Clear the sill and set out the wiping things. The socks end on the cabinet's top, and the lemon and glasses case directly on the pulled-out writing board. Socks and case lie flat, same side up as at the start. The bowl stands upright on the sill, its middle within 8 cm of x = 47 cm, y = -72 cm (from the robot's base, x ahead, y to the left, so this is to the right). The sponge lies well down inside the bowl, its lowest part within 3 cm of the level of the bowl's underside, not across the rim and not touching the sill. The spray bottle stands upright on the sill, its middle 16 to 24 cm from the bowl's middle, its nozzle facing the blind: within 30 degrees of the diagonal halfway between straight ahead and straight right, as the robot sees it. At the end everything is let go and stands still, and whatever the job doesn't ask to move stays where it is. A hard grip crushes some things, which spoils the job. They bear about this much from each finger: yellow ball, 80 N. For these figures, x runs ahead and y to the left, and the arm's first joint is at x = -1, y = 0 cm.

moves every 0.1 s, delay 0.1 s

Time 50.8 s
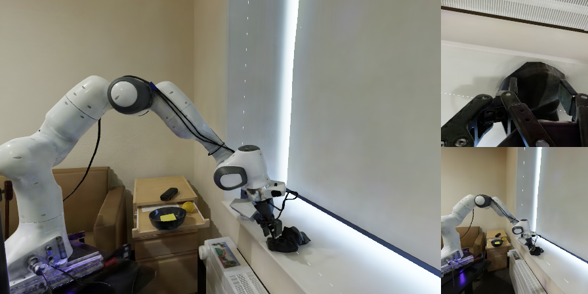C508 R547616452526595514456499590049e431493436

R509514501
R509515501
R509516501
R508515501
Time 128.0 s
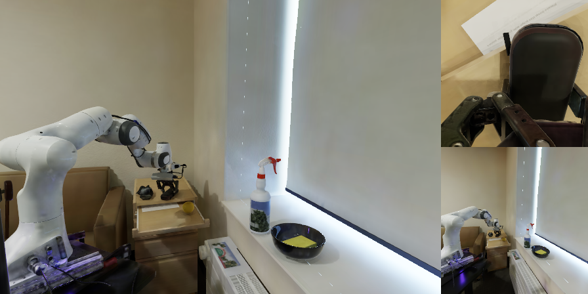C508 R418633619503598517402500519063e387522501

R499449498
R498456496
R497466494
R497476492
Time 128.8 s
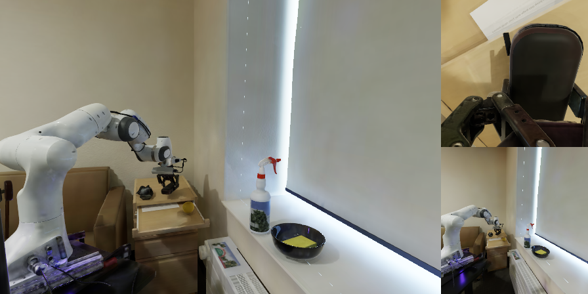C508 R418624620504598518402500519063e387518500

R497485492
R497490493
R498496494
R499502496
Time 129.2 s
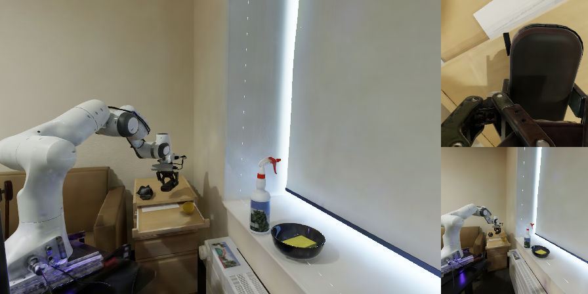C508 R418619619504598517402501519063e387514499

R500505499
R501505501
R501503504
R501501505
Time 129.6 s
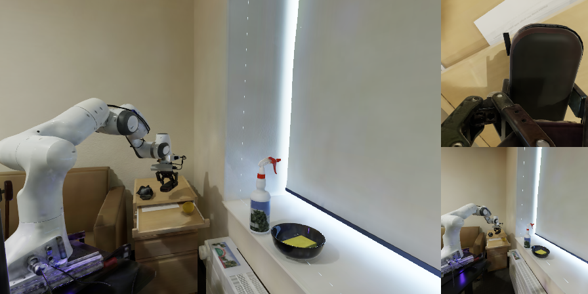C508 R418620617504599515402501519063e387512499

R500501506
R500501506
R500501506
R500501506
R500501505
R500502504
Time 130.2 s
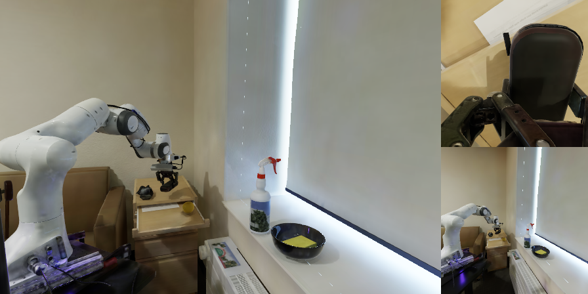C508 R418620617503599516402500519063e387512499

R500503503
R500503503
R500502502
hold
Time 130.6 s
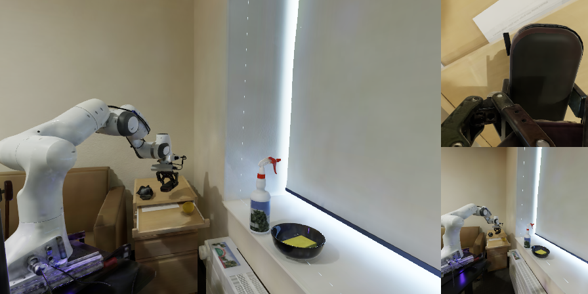C508 R418620618503599517402500519063e387513499

hold
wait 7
R500501490500501500490
R499502481500502500490
R499504466500505500490
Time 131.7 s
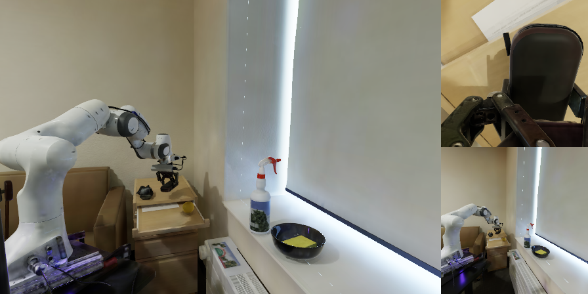C508 R418621619503598517402500519063e387513499

R499503451499507500490
R499500440498508500490
R499495447498507499490
R498494444498507499490
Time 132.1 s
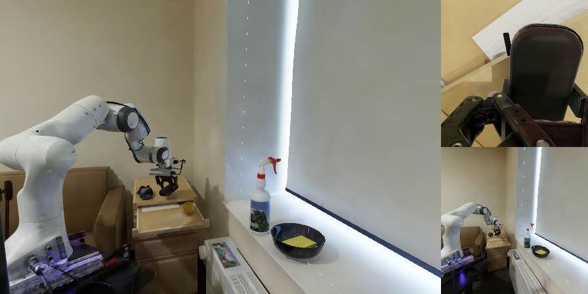C508 R418625611503598519403499524063e387508497

R498494442498507499490
R497497437498508499490
R498497444498507500490
R498497443498507500490
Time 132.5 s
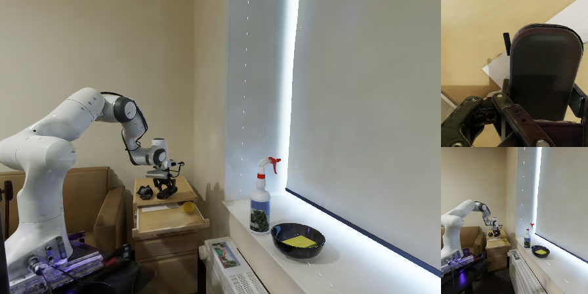C508 R417626599505598518405499530063e387499493

R498497442499507500490
R498498439499507499490
R498497446499506499490
R498497445499506499490
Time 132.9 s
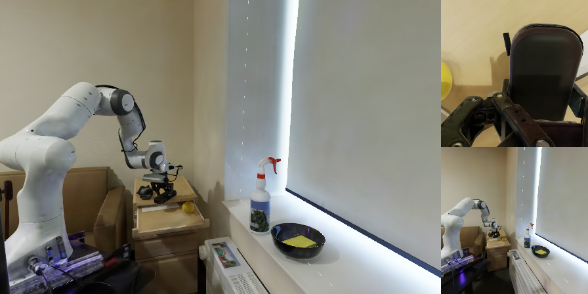C508 R417628587505598517406499535063e386492490

R498497444499506499490
R497498440499507499490
R497497448499506499490
R497502449499505499490
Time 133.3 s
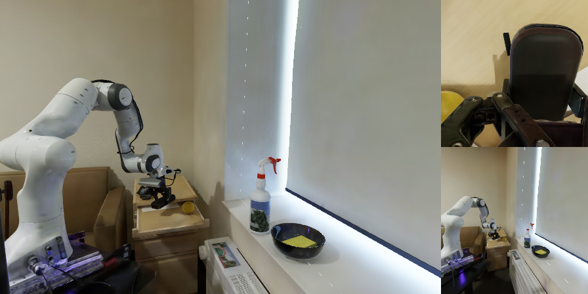C508 R417631575506598516408499539063e386488487

R497506450500505499490
R497510451500505499490
R497507459500505500490
R497509469499504500490
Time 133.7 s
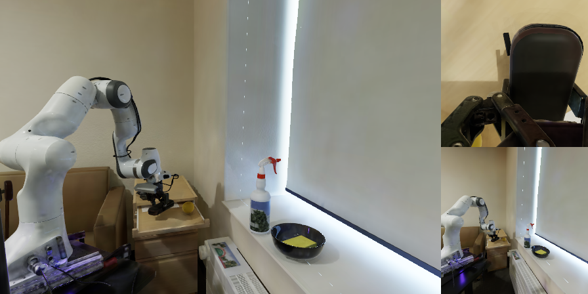C508 R416636563507598516410499543063e386486485

R498510480
R500512486
R501513489
R502515491
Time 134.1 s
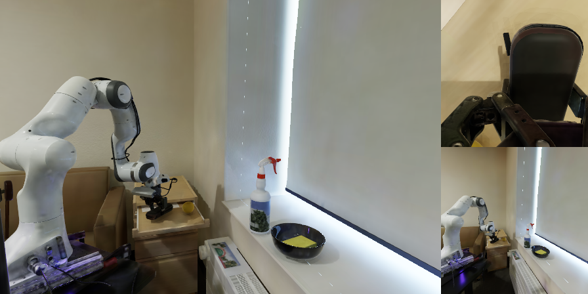C508 R415639559507599515410499544063e386486485

R502514492
R502513494
R503511495
R504510497
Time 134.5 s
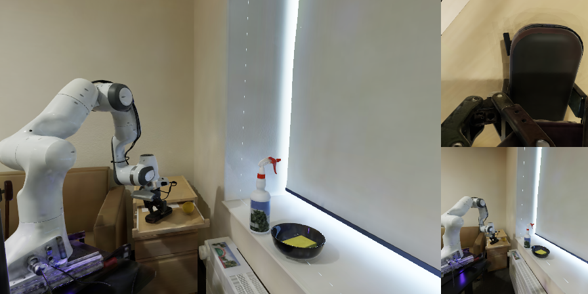C508 R415643557506599515410499544063e386489487

R504510498
R504509498
R504508497
R504508497
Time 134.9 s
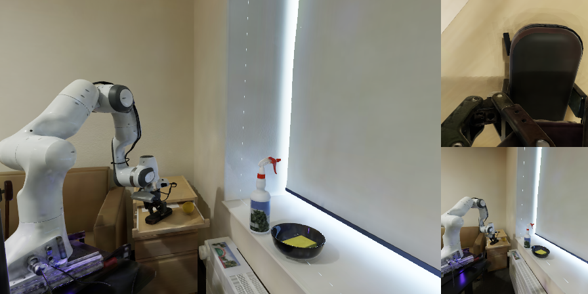C508 R415644557507599515410499544063e387490488

R504508497500501499525
R504508497500501499525
R504508497500501499525
R503507497500501499519
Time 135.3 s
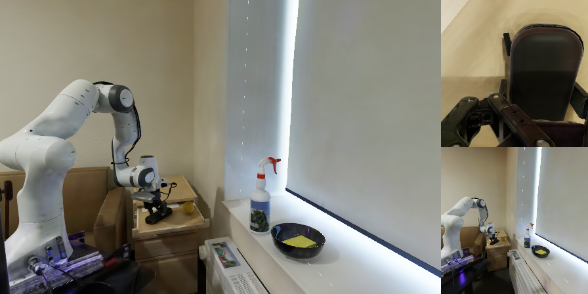C508 R415645557507599515410499544075e387490488

R502504498500501499506
hold
R499496501
R498494501
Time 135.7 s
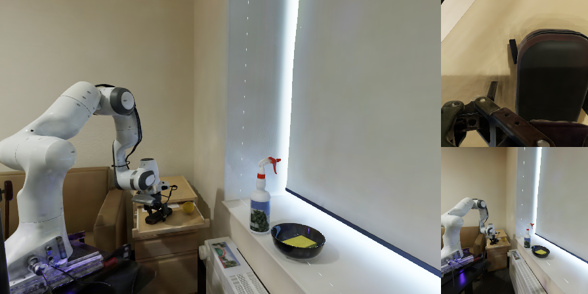C508 R416647556507599515411500545087e387492489

R498495500
R499495498
R500496497
R500496497
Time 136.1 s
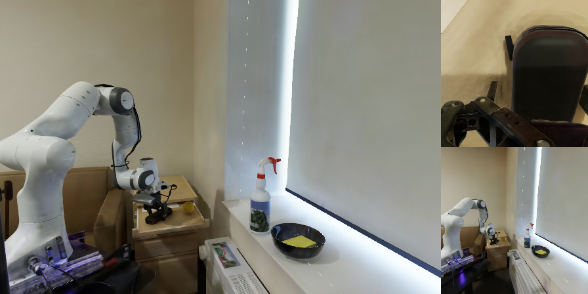C508 R416647557508598516411500545087e386492489

R500496497
R499496498
R499496497
R498497497
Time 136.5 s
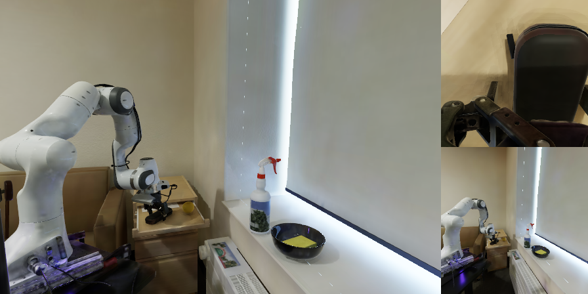C508 R416647557508598516411500545087e386492489

R498498496
R498499496
R498500497
R499500498
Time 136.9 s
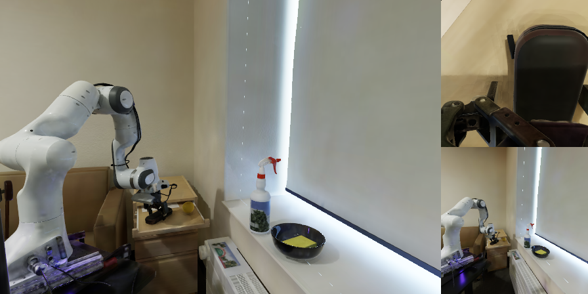C508 R416646557508598516411500545087e386491489

hold
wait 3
R499493500
R499486499
R497466495
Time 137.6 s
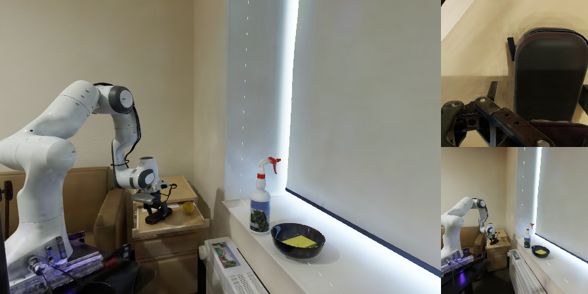C508 R416646556508599515411500545087e386490488

R495449491
R493434485
R490425480
R488424475
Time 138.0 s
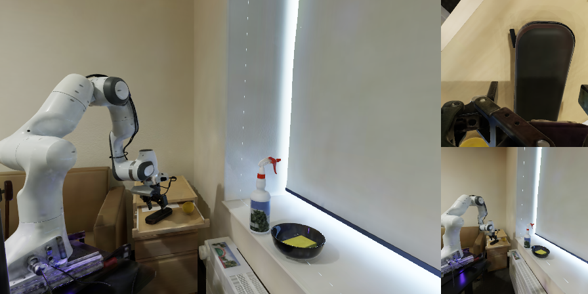C508 R415633555508599515411500546087e384481481

R487427472
R488443475
R490458480
R494477489
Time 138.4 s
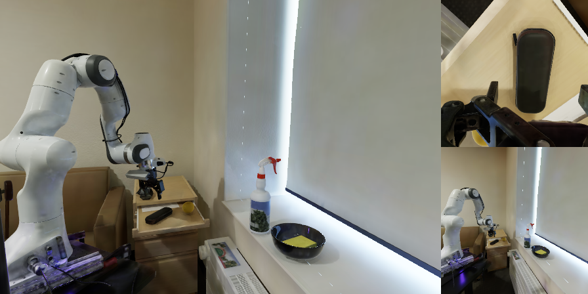C508 R413613548508599515412500547087e379467467

R497491496
hold
R500502504
R501502506
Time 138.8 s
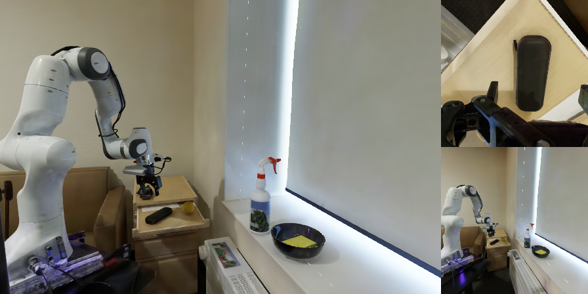C508 R411608545507599515412500547087e376463461

R501502506
R502502506
R502502506
R503502506
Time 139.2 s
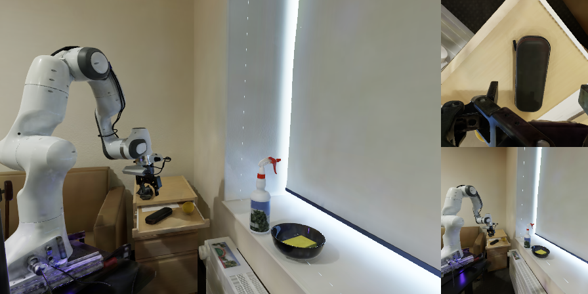C508 R411608545507599515411500546087e376463461

R503502505
R502503504
R502503503
R501503502
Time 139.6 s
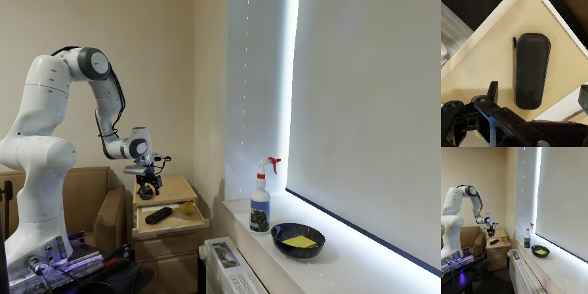C508 R411608546508599515411500545087e376463461

R501502501
hold
hold
hold
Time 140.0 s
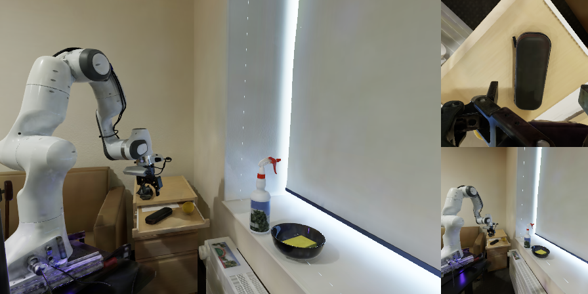C508 R411609547508599515411500545087e377464462

hold
hold
hold
hold
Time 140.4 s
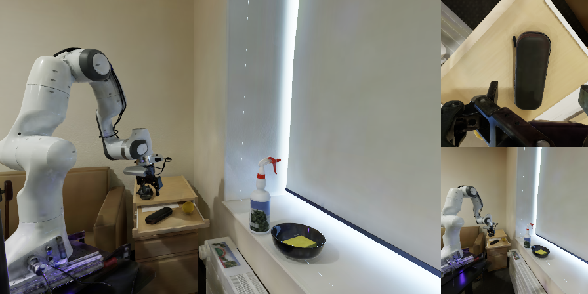C508 R411609547508599515411500545087e377464462

hold
hold
hold
hold
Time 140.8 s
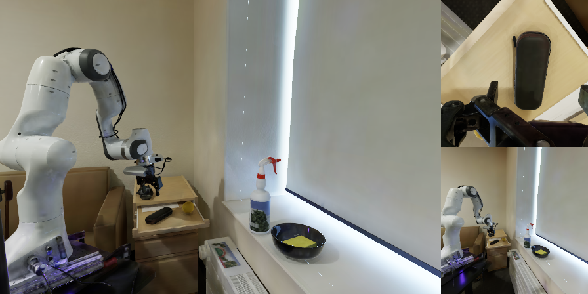C508 R411609547508599515411500545087e377464462

hold
hold
hold
hold
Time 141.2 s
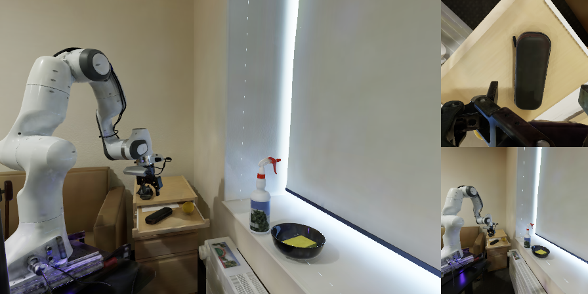C508 R411609547508599515411500545087e377464462

done
